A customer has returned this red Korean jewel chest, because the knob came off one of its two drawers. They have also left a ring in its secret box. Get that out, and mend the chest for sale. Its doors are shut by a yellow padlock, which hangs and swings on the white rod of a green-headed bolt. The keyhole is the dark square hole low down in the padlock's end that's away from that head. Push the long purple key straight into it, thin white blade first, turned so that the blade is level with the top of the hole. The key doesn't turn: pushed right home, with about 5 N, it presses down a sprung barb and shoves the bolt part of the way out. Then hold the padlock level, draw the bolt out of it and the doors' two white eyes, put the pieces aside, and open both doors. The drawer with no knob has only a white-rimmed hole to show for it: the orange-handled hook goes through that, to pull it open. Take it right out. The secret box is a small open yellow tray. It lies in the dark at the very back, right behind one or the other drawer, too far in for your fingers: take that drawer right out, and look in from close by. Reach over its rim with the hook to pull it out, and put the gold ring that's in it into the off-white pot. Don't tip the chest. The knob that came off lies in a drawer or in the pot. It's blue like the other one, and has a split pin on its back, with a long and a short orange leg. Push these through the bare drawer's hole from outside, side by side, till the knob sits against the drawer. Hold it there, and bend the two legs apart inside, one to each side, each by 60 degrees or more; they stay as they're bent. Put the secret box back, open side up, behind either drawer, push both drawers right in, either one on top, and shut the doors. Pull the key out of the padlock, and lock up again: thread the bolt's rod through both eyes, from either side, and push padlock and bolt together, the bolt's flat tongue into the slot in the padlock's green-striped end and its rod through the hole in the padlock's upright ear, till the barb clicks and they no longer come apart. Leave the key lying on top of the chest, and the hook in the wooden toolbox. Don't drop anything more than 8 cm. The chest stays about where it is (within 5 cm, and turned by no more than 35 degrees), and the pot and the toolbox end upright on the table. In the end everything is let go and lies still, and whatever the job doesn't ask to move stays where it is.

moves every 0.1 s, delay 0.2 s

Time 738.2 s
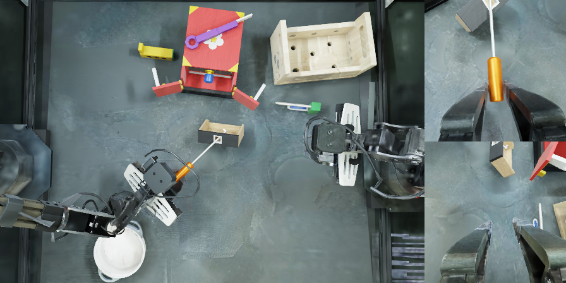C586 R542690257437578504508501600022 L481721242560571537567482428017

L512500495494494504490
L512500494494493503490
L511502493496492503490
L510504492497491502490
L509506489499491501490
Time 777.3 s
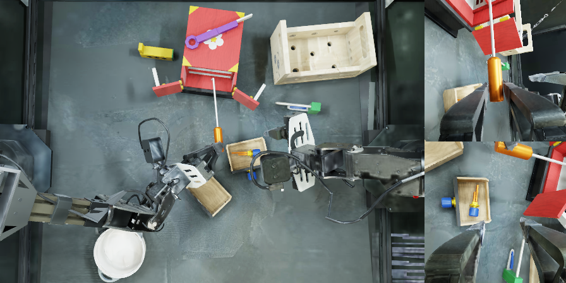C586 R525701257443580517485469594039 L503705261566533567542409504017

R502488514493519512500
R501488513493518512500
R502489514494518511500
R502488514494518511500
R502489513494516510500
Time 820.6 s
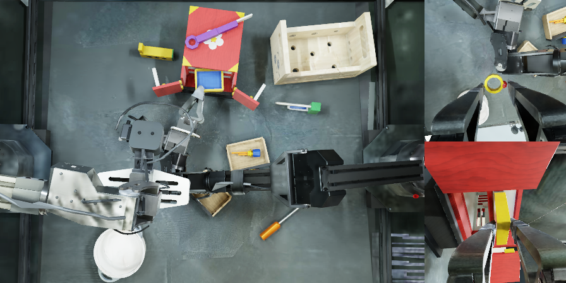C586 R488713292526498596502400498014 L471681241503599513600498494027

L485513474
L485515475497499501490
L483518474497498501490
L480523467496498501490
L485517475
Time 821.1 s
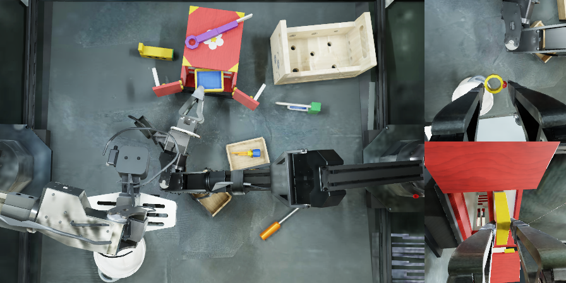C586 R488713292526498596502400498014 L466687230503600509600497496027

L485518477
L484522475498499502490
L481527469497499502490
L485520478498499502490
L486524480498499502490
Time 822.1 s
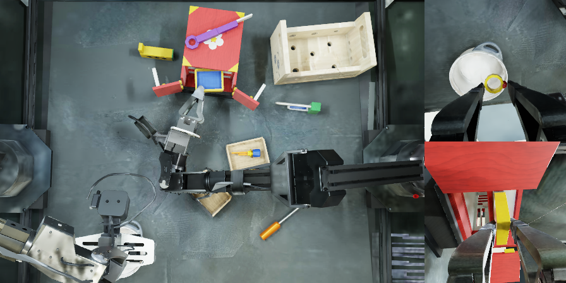C586 R488713292526498596502400498014 L455702208504600500600495499027

L489523489500499503490
L489520490
L490518492
L491516494
L491515495500499503490
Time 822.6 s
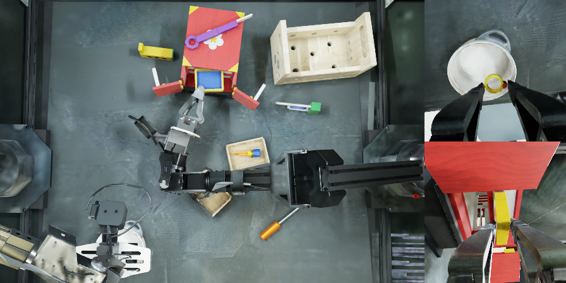C586 R488713292526498596502400498014 L453709203504600498600496499027

L491514496500499503490
L491514496
L491513496
L492512497
L493510499
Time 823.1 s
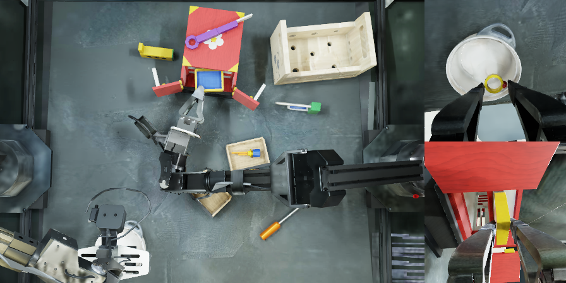C586 R488713292526498596502400498014 L452712201504600497600496500027

L494509500
L494508501
L493508501
L493508501
L494507501
L496505500
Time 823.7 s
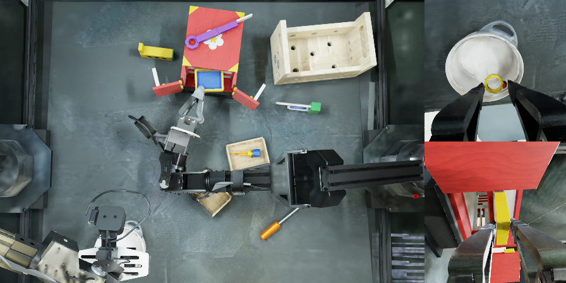C586 R488713292526498596502400498014 L451713200503600497600497500027

L497503500
L498502500
hold
hold
hold
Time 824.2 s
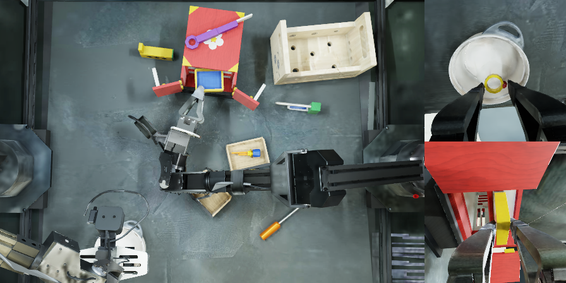C586 R488713292526498596502400498014 L450715200502600498600498500027

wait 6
R500500505498500499490 L498511499
R500499509496499499490 L496521499
R501499513496500499490 L496527499499500499490
R502498515 L497526499
R503499514 L499521500
R503499513 L500517500
R503499512 L500515500
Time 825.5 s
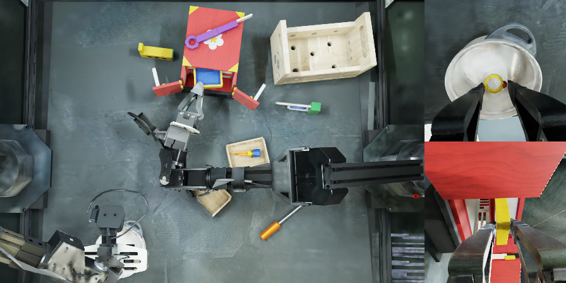C586 R488713295525501597501400501014 L449723200502600497600498500027

R503499511 L499513500
R503499511 L500510500
R503499509 L500507501
R502499506 L500507501
R502499505 L500508500
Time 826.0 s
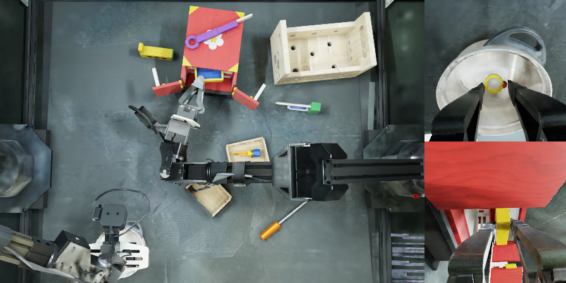C586 R488713298525501597501400501014 L449729200502600497600498500027

R502499504 L500509500
R502499504 L500507501
R502499504 L500504501
R502500504 L500502501
R501500502
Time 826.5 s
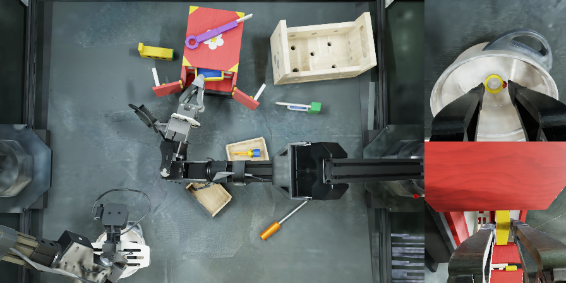C586 R488713299525501597501400501014 L449731200502600497600498500027

hold
hold
R500500499500500500516 L500501501500500500514
R500500499500500500516 L499501501500500500507
R500500500500499500513 L500501500500500500505
hold
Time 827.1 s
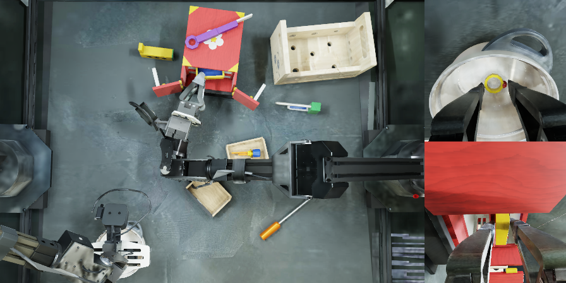C586 R488713300526502597501400502021 L449732200502600497600498500032

hold
hold
hold
hold
hold
hold
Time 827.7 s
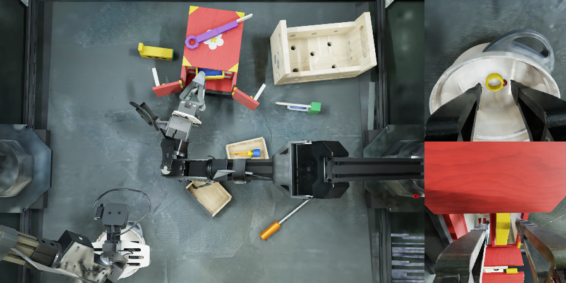C586 R489713300526502597500400502028 L449732200502600497600498500034

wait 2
R497499490
R494499481
R493499471499500500500
R492501462497499498500
R498504458492498495500
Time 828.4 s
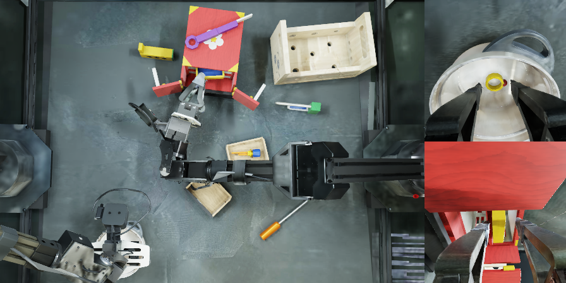C586 R488712298526502596502400501028 L449732200502600497600498500034

R505504457489497493500
R513501459484496492500
R519497460482495491500
R521499461480494490500
R522503461480494489500
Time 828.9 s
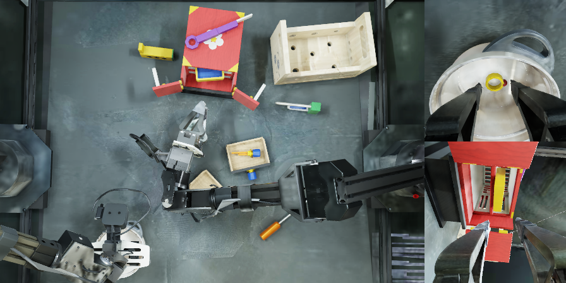C586 R490711280523514596494401515028 L449732200502600497600498500034

R522504461480494489500 L500488501
R523506461480494489500 L500476500
R522507462480494490500 L502462501
R522509462481494490500 L506454501499502498500
R515508473486496492500 L507464500499502498500
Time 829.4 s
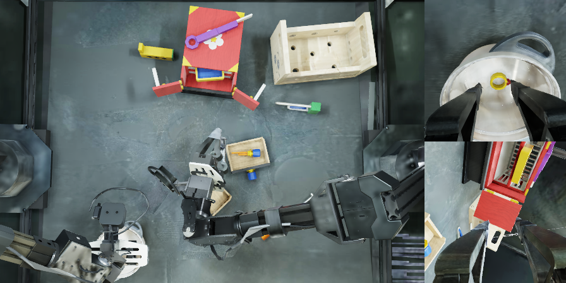C586 R500710263519538590479412542028 L447729201500600498600500500034

R516509472486496491500 L510467507499507498500
R520510469484495490500 L514466515500511497500
R523512462481494489512 L521467525500516496500
R523513459480493489512 L526471530500519496500
R523515459480493489510 L530477532501520496500
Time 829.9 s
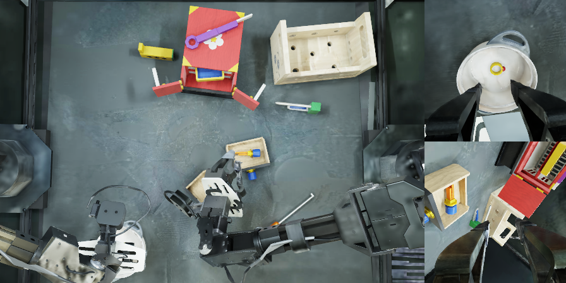C586 R509712250519557580466427559031 L449715204500600499599500489034

R524516460480494489500 L533480531501520496500
R517512472487496492500 L525485520500513496500
R516513472487496492500 L526488520500513496500
R518515470485495491500 L530489522501516496500
R515513474487495492500 L526491519501512497500
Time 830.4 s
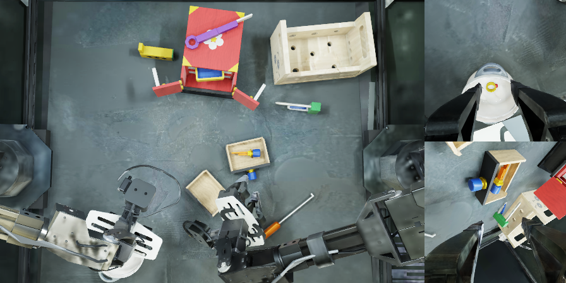C586 R518714235521573565454449572043 L457709215503600500592497461034

R517514472487495492500 L529493521501512497500
R519516469485495490500 L533494522501516497500
R517515473487495491500 L529494520501513497500
R517516472487495492500 L531495522501512497500
R519518469485495491500 L535496522501515496500
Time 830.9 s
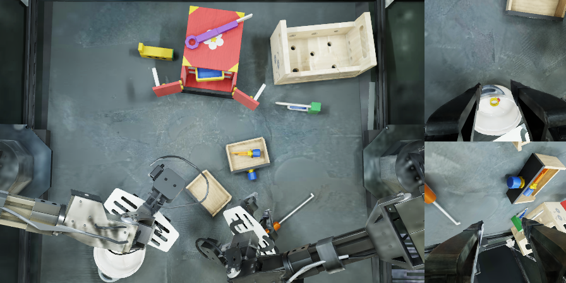C586 R524717224525582551445468577043 L466707223505600501580497441034

R517516472487495492500 L533496520501513496500
R518518472486495492500 L534497521501513496494
R519520469485495491500 L537498521501515496494
R518520472486495492500 L535498520501513496500
R512514481492497494500 L537498520501512496500
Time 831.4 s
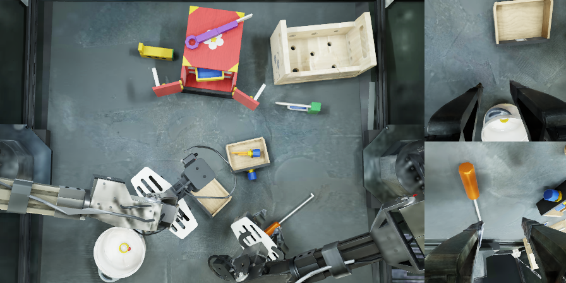C586 R531721213530588537439488578043 L477708231506600502565497424030

R507510490496498496500 L540500521501514496500
R505508495498499496500 L539500520501513496500
R504508496499499497500 L540500521501513496500
R504508496499498497500 L541500520501513496500
R504508497499499497500 L541501520501514496500
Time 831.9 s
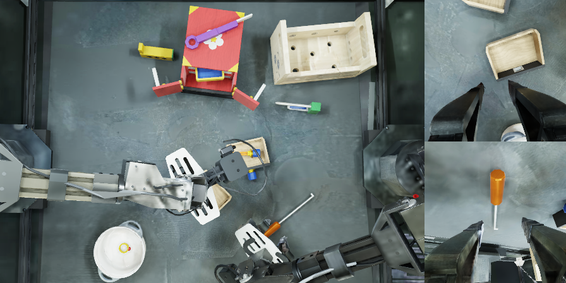C586 R534723208532590530437497578043 L489711239508600502547498412028

R504507497499499497500 L542502520500513496500
R503506498 L543502520500513495500
R502503499 L544502520501513495500
R501502499 L532497515501508495500
L531499514500507496500
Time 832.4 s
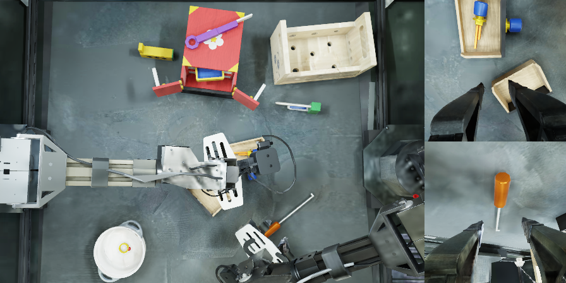C586 R535725207534589529436499577043 L504716246510600501526498403028

L534501513500509496500
L535502514500509496500
L529499512500507495500
L524498510500505495500
L520498508500503495500
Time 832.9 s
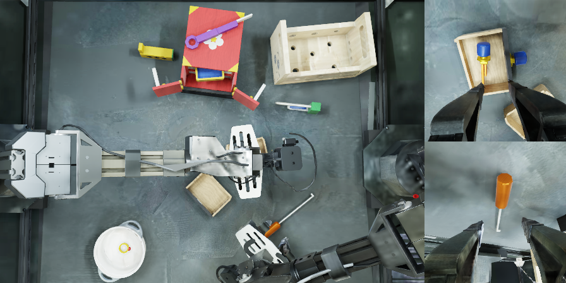C586 R535725207534589529436499577043 L515722250510599500512499401028

L517498508500502496500
L515496508500502496500
L514494506500502496500
L514493506500501496500
L513493506501501496500
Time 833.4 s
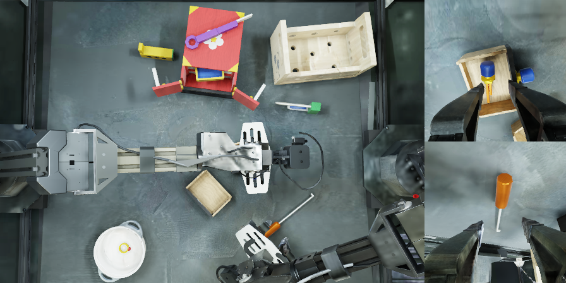C586 R535725207534589529436499577043 L519727252511599500507499400028

L513492507500502495500
L512492507500502495500
L511490506500501495500
L510487506500500496500
L509485505500500496500
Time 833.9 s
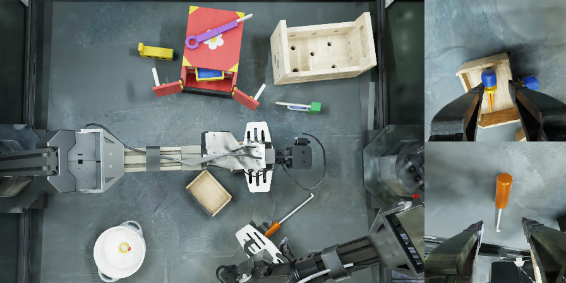C586 R535725207534589529436499577043 L521730253511599499504499400028

L509485505500500496500
L509485505500500495500
L508486505500500496500
L507487504500499496500
L505489502
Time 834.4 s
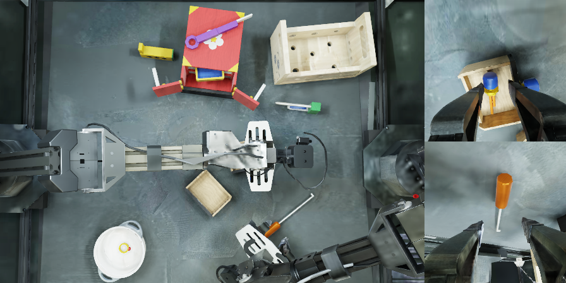C586 R535725207534589529436499577043 L522729253512599499504499400028

L503492500
L502492500
L502492500
L501495500
L500498500
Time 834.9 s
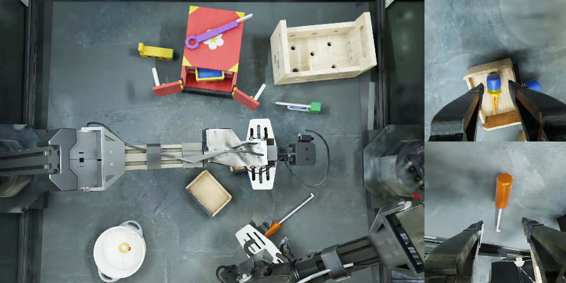C586 R535725207534589529436499577043 L523727254514599500504499400028

hold
hold
hold
hold
hold
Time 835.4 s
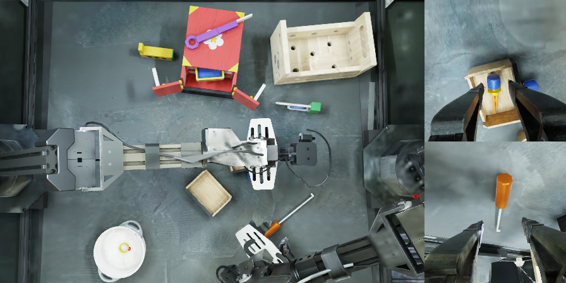C586 R535725207534589529436500577043 L524726254515599500504499400028

R498506499500502500500 L499507500
R496512499500503500500 L498512501
R496512498500503500500 L497514501
R495511498500503501500 L497515502500501502500
R495510499500503501500 L497515502
R495509499 L497517502
R496507499 L496518502
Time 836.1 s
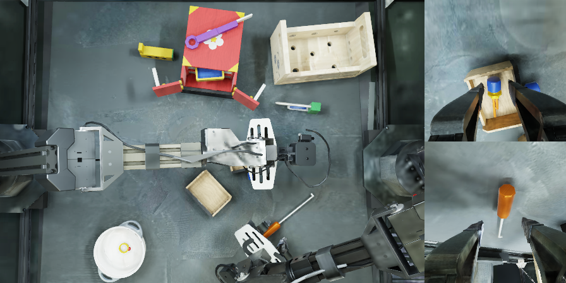C586 R535729207536589529437500578043 L524728254516599500504499400028

R496506499 L495520502
R496507500 L495521501500501503500
R496507500 L495523501500501503500
R496506500 L494523501500500504500
R497504500 L494521501500500504500
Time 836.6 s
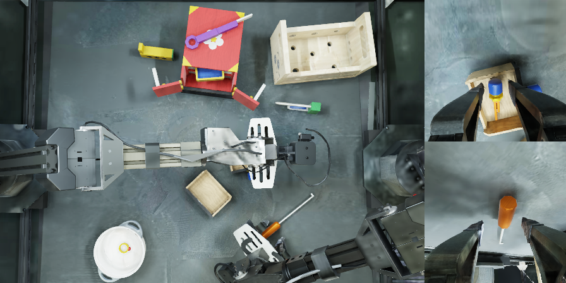C586 R534733206536589529438500578043 L525729255518598500504499400028

R497502500 L495518501500500504500
R497500500 L495516501500500503500
R497500500 L495517501500500503500
R497500500 L495516501
R498500501 L496513501
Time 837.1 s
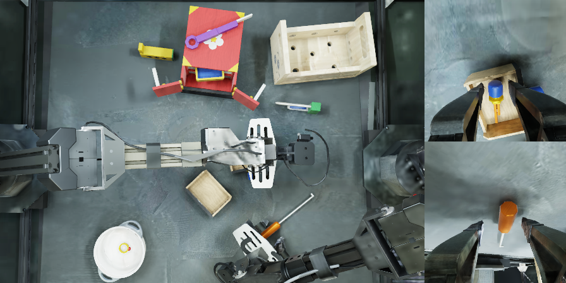C586 R534734206536589529438500578043 L524731255517599499504499400028

L497507501
L498504500
hold
hold
R499499500499501500460 L500500500500500500472
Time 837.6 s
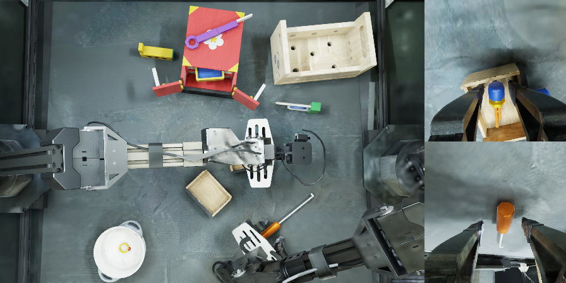C586 R533734206535589528439499579043 L523734255515599499504499400028

R499500500500501500460 L500500500500500500472
R500500500500500500470 L500500500500500500483
R501500499500500500484 L500500500500500500483
R501500499500500500484 L500500500500500500483
R501500499500500500484
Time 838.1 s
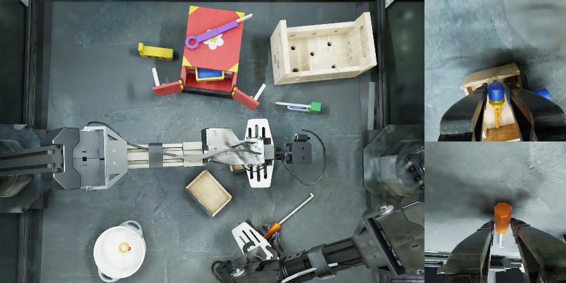C586 R533734206536589528439500580016 L523734255515599499504499400017

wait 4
L499486500
L498471500500501500490
L499469500
L495459498500505498490
L491451496500508496490
L491458496500506496490
L484464494500509497490
L475468491501513498490
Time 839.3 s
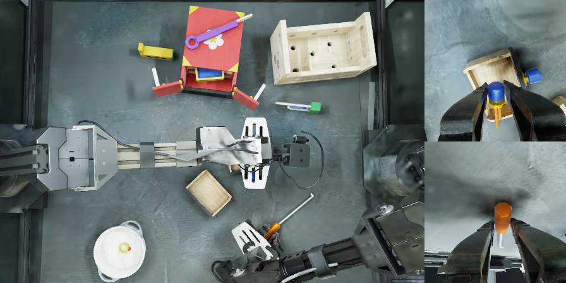C586 R533734206536589528439500580016 L519725255512599499498499400017

L476469491501513498490
L473470488501515498490
L470472485500517498490
L477476485500514498490
R501485501 L478479485500514498490
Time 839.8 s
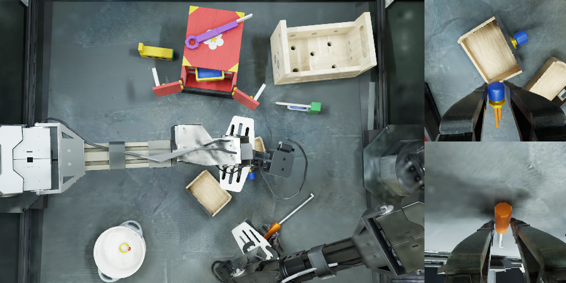C586 R533734206536589528439500580016 L507716254511599498480501402017

R501470501 L476481484501517498490
R502466501499501501490 L480482485500515498490
R503461501499502503490 L482483485500514498490
R506458502498503503490 L481486485500514499490
R508456504499504503490 L481486485500515499490
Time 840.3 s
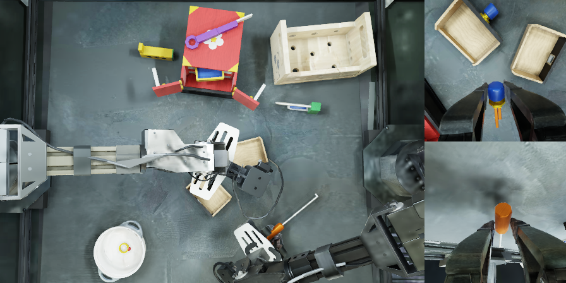C586 R534727207536589527440499580016 L496710251511599497458502409017

R510457508499505503490 L482487484500515499490
R512459513498506504490 L482488484500515499490
R513458516498506504490 L482489484500515499490
R509472513499505503490 L488491488500510499490
R510475516499505503490 L488493488500510499490
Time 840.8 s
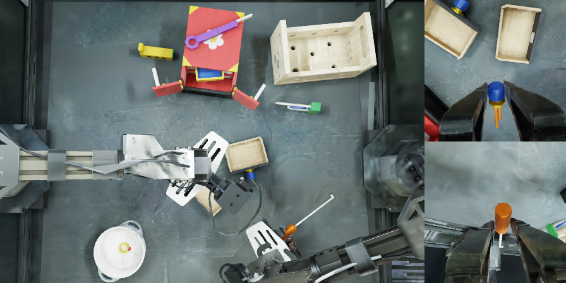C586 R538710209533591523445499583016 L488707248510599496440502420017

R513474521499505503490 L487493487500512500490
R515469526498507504490 L485492485500515499490
R511477520499505503490 L489493487500511499490
R511481523499505503490 L489495487500511500490
R514481527499505503490 L488495486500512500490
